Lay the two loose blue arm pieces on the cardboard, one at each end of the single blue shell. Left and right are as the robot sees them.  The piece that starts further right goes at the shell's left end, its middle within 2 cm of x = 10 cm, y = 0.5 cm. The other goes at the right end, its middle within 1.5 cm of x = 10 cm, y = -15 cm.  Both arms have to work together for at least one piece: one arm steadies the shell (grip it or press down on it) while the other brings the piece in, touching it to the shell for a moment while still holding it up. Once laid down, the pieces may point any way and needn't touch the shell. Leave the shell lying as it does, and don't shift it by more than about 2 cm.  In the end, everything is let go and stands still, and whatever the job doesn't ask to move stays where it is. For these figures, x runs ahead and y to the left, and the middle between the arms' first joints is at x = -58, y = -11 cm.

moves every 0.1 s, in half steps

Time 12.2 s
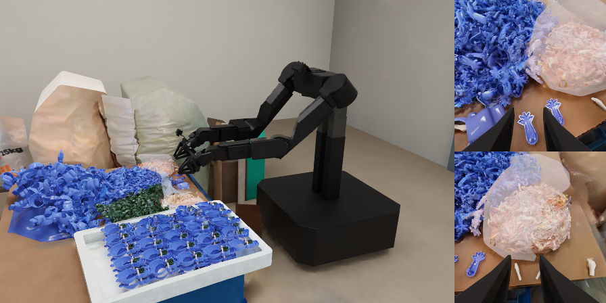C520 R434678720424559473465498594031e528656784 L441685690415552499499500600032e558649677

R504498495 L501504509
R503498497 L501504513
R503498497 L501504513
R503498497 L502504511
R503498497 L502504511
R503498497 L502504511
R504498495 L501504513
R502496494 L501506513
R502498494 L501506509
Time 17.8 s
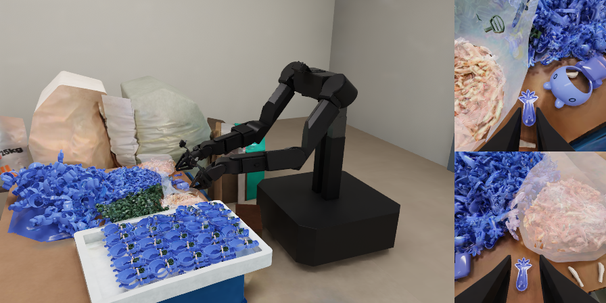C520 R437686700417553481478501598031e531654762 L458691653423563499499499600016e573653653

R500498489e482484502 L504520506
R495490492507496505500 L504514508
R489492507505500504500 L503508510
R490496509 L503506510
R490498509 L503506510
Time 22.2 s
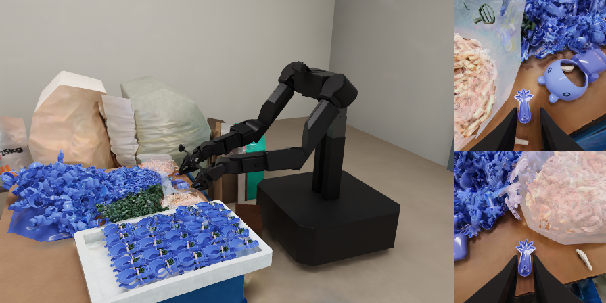C520 R441691700426565482476500597017e528652763 L460692655425566500499499600025e573653654

R494452487496484505490 L482410504
R497466486499472504490e478492543 L455410528500506513500
R496476488498464506490e474490552 L434420550501510520500
R489480494501462509490 L422444573503514520500
R491480490498464506490 L424472585502516518500
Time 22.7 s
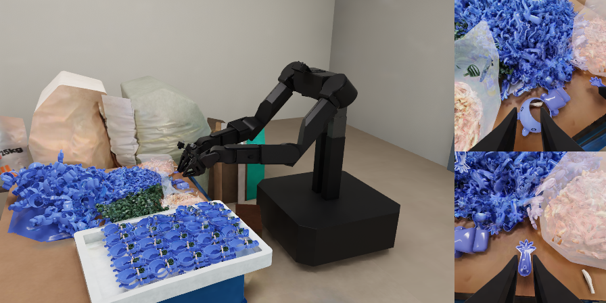C520 R440688697433564464453501588017e524650772 L450678664419558505505499600025e567650657

R494478483498464506490 L443502566501510509500
R493482485500464504490 L455508547499506504500
R491492495501474503490 L468502524
R490502505502486501490 L474496514
R499508504503494499490 L482490504
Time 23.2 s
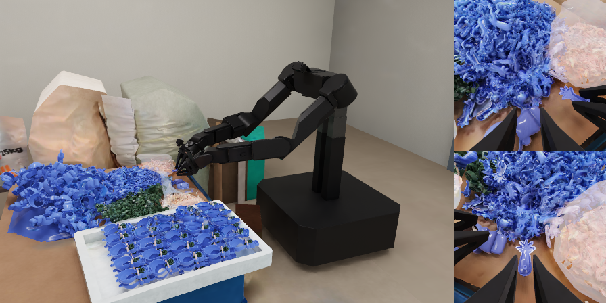C520 R439683693444562445430500572017e519645776 L442682677417555511511498599025e558644664

R501506503 L487486500
L489480496
L489478496
L489478496
L488478498
L488478498
L489478496
L489478496
L489478496
L489478496
L489478496
L489480496
L492488497
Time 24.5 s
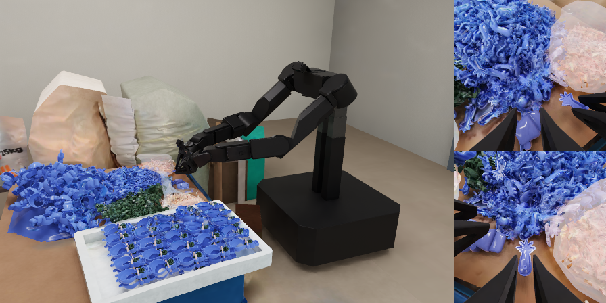C520 R439684693444562445430500571017e518644777 L440680677416554510511499599025e557643664

hold
hold
hold
R503508492 L502508501500500500482
R506514483 L502516501499500497482
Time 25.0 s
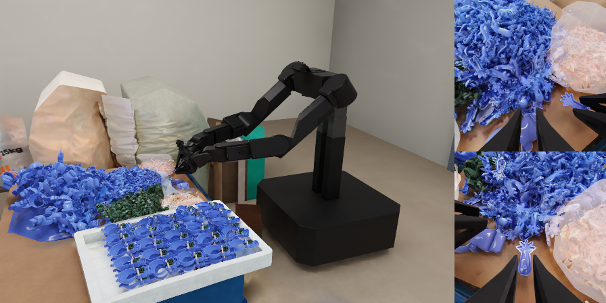C520 R439684693443562445430500572017e518644776 L440680676416554510511499599010e557643664

R510520474 L506526502500500494492
R514524469 L506530502500500494500
R517516459 L504522501
R513502464 L501510503
R506494479
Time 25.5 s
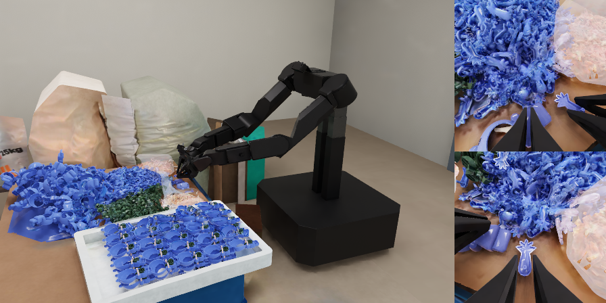C520 R441689690444563446431500572016e519645773 L441686676418557509511499599004e557642665

R501492485 L499498504
R503494486 L499498504
R503494486
R503494486
R503494486
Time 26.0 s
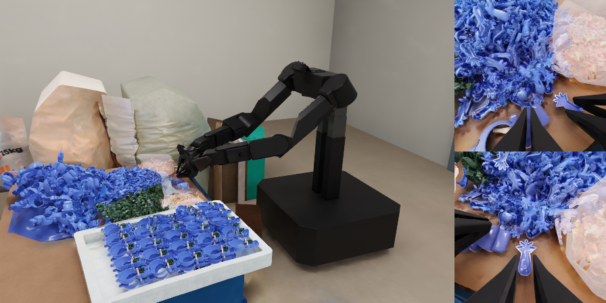C520 R441689690444563446431500572016e519644773 L441685677418556510511499599004e556642665

R503494486
R503496486
R503496491
R501498496
hold
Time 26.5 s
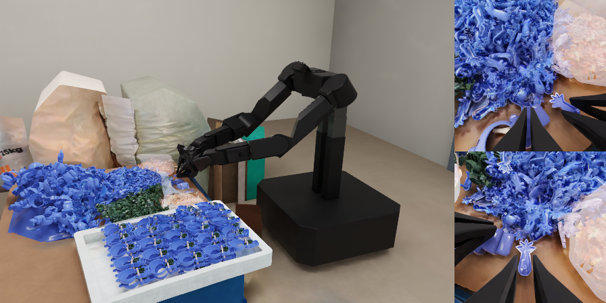C520 R441688689444562446430500572016e519644772 L441685677418557510511499599004e556642665

hold
L506508496498500493500e498498499
L518524492498498482500e500500500
L519526490497496480500e500500500
L511514493499496491500e500502500
L505508498
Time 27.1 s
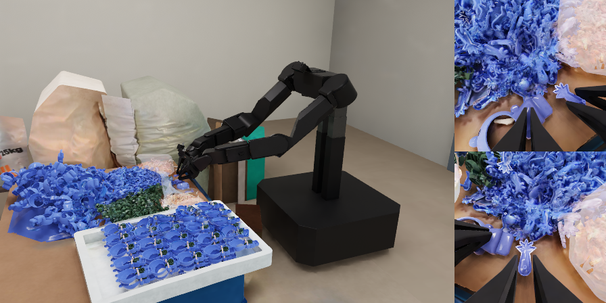C520 R441688689444562446430500572016e519644772 L443688676424564507510500600004e556642665

L505510498
L505508498
L507510498
L506510496
L505508498
L508510496
L505510498
L505508498
L508510496
L505510498
L505508498
L508510496
R510506495501494496490e500500500 L507510498
R530514488508482490490e500500500 L505508498
R534516489509482488490e500500500 L505508498
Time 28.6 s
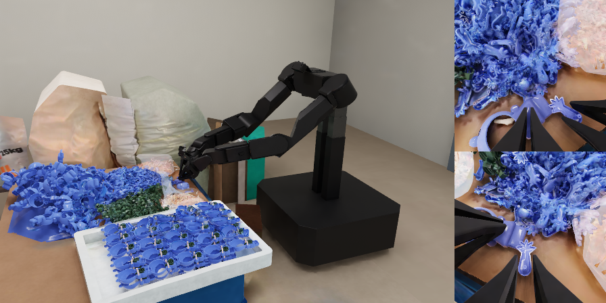C520 R445690687451566444425500566016e519644772 L443688676424564507510501600004e556642665

R514506497502494494490e500500500 L505510498
R506508500 L507510498
R504508501 L508510496
R504508501 L505508498
R504508501 L505508498
R504508501 L506510496
R506508502 L505510498
R506508502 L507510498
R504508501 L507510498
R503506503 L505508498
R504508501 L505508498
R504508501 L505510498
R504508501 L505508498
R504508501 L507510498
R498506506501504498490e502502501 L505508498
R485500512500510500490e500500500 L505510498
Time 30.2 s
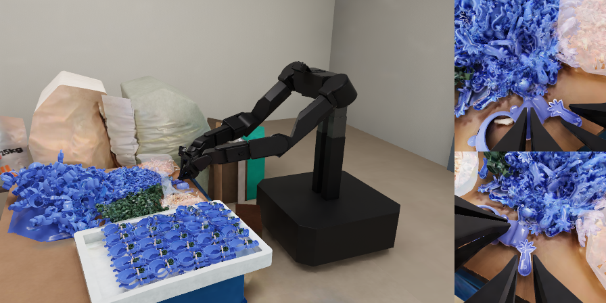C520 R445689687451567444425500566016e519644772 L443688676424564507510501600004e556642665

R482498515499512502490e500500500 L507510498
R488500510499508502490e499500502 L507510498
R496500505 L505508498
L505508498
L505508498
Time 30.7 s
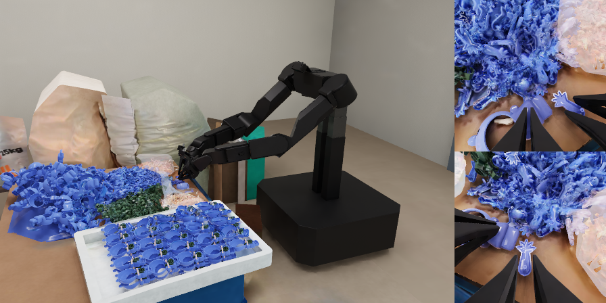C520 R443689688448567446428499569016e519644772 L443688676424564507510501600004e556642665

R499504504 L505510498
R499504504 L505508498
R499504504 L506508496
L506508496
L506508496
L506508496
L506508496
L504504495
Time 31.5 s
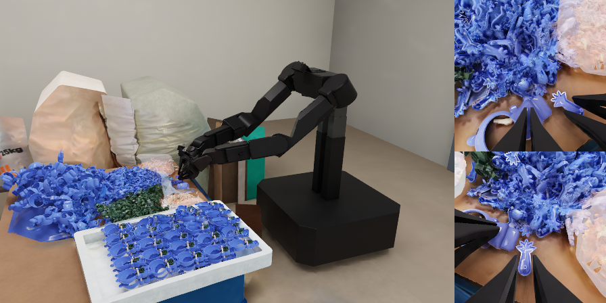C520 R443689688448566446428499569016e519644772 L443688676424564507510500600004e556642665

L503504499
R499502504 L502504501
L503504499
L503504499
hold
L503504499
L503504499
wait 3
R506510507502498494490e501502503 L502504501
R515528516507496486490e502504505 L502504501
R514532520507498486490e502504505
R505520515501502492490e503504503
R499508508
